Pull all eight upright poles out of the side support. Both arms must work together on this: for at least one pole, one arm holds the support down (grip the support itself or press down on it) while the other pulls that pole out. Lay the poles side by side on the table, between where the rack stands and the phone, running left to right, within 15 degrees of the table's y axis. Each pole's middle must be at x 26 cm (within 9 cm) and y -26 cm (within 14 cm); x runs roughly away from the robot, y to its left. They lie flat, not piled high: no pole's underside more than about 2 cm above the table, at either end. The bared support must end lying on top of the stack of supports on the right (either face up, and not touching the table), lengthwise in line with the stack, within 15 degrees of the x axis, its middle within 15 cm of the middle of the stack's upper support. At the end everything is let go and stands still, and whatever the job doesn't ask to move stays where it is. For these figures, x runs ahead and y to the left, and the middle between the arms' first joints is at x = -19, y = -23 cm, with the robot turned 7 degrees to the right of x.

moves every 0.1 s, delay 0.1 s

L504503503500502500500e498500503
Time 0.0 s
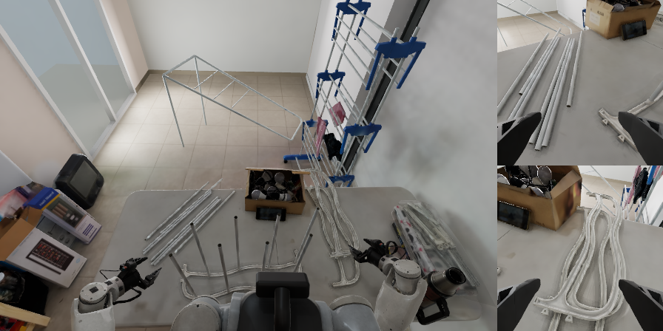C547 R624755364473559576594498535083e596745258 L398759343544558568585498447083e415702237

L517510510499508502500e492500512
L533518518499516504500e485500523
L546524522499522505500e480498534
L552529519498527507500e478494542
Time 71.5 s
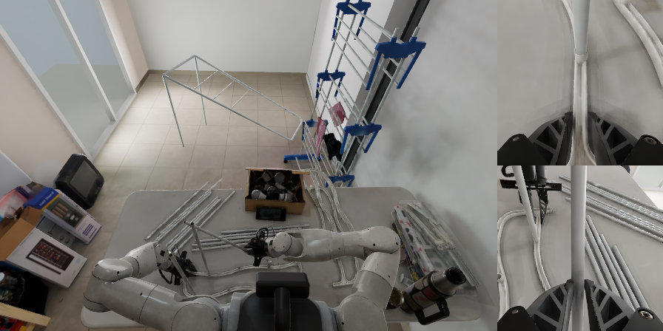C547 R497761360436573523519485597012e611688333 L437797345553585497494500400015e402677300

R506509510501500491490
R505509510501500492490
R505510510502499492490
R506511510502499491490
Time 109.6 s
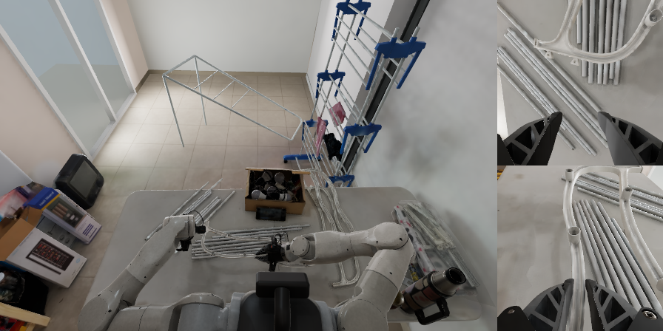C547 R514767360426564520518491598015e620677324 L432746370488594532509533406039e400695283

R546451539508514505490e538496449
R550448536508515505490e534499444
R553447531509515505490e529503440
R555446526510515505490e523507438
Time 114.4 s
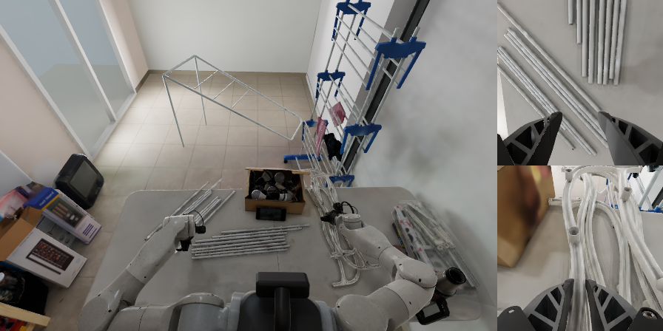C547 R609781419491571570599500513015e631697307 L432746370488594532509533406039e400695283

R500510498
R500505499500500500514
R499503499500500500512
R499502500500500500508
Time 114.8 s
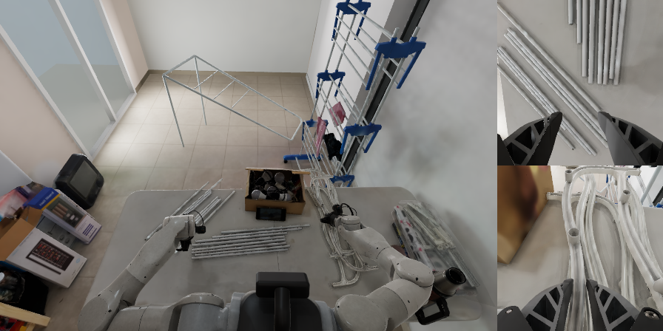C547 R609783418491570570599500513025e631698307 L432746370488594532509533406039e400695283

R499502499
R499497497
R500491494
R500487494500499500514
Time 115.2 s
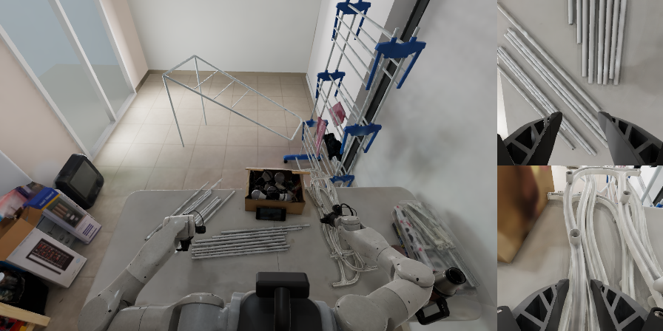C547 R609782417491571570599500513025e631697306 L432746370488594532509533406039e400695283

R500485495500499500514
R499485495500500500508
R500485496
R499486495
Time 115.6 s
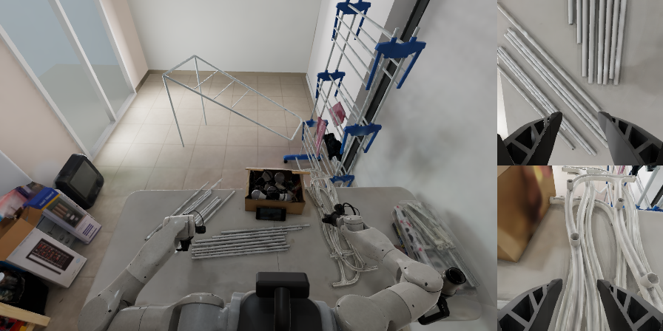C547 R609777415491571570599500514039e634695303 L432746370488594532509533406039e400695283

R500486495
R500485495
R500485495
R500491497
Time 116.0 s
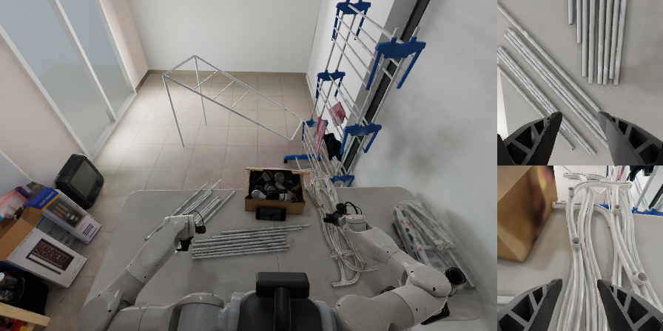C547 R610771412491571570599500514039e635693300 L432746370488594532509533406039e400695283

R499496500
hold
hold
hold
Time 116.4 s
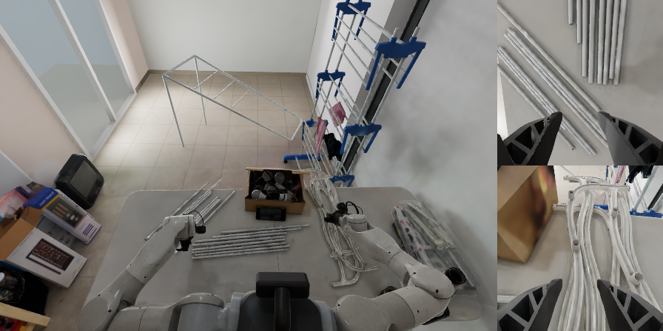C547 R610771412491571570599500514039e636692299 L432746370488594532509533406039e400695283

hold
hold
hold
hold
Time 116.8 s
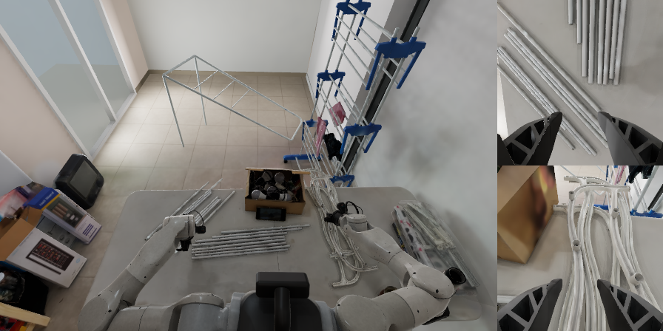C547 R609770412491571570599500514039e636692299 L432746370488594532509533406039e400695283

hold
hold
hold
hold
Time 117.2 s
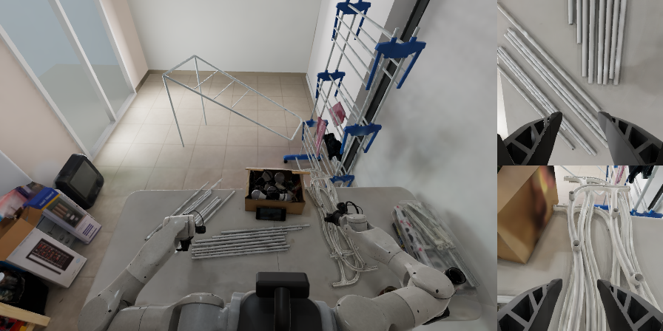C547 R609770412491571570599500514039e636692299 L432746370488594532509533406039e400695283

hold
hold
hold
hold
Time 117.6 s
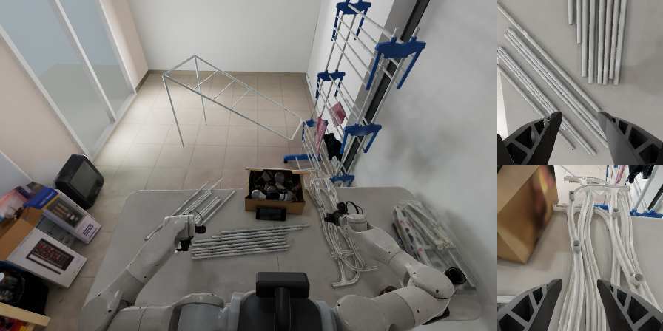C547 R609770412491571570599500514039e636692299 L432746370488594532509533406039e400695283

done
